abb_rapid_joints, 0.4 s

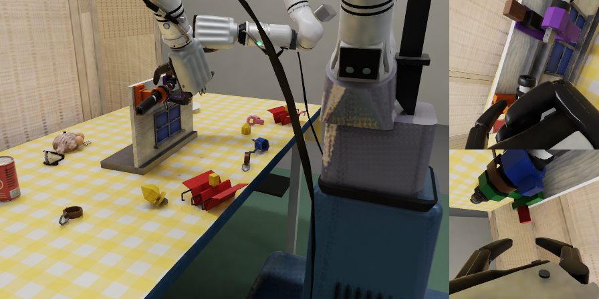R joints 85 -88 -16 -117 -31 110 -93, 462 -123 265, 74 -43 -51, 59 78 20, 30, tips -7 74 133, -6 126 140, -14 89 85, -32 88 81, -51 93 79. L joints -59 -70 -55 -77 57 -68 162, 419 116 200, 82 -9 -57, -56 -33 -76, 43, tips 13 64 135, 15 128 142, 20 86 84, 37 87 77, 55 94 72. Camera -49 878 391, 36 -86 -35, -92 -39 0
T_ROB_R: MoveAbsJ [85.2,-87.5,-16.3,-117.1,-31.0,110.1,-93.2], vmax, fine, tool0;
T_ROB_R: g_MoveTo 30.1;
T_ROB_R: Set_thumb [-7.2,73.6,133.3];
T_ROB_R: Set_index [-5.6,126.2,140.0];
T_ROB_R: Set_middle [-13.9,88.6,85.5];
T_ROB_R: Set_ring [-31.9,88.0,81.1];
T_ROB_R: Set_little [-51.1,93.5,78.8];
T_ROB_L: MoveAbsJ [-59.3,-69.7,-55.3,-76.5,57.1,-68.2,161.9], vmax, fine, tool0;
T_ROB_L: g_MoveTo 43.0;
T_ROB_L: Set_thumb [13.2,63.8,134.9];
T_ROB_L: Set_index [15.3,127.8,141.8];
T_ROB_L: Set_middle [20.2,86.1,83.8];
T_ROB_L: Set_ring [37.4,87.4,77.2];
T_ROB_L: Set_little [55.5,94.1,72.5];

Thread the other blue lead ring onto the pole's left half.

T_ROB_R: g_MoveTo 32.6;
T_ROB_R: Set_thumb [-7.2,74.1,133.2];
T_ROB_R: Set_index [-5.5,125.6,139.8];
T_ROB_R: Set_middle [-13.9,88.6,85.4];
T_ROB_R: Set_little [-51.1,93.5,78.7];
T_ROB_L: MoveAbsJ [-57.9,-67.3,-56.1,-80.9,56.7,-67.6,159.8], vmax, fine, tool0;
T_ROB_L: g_MoveTo 50.2;
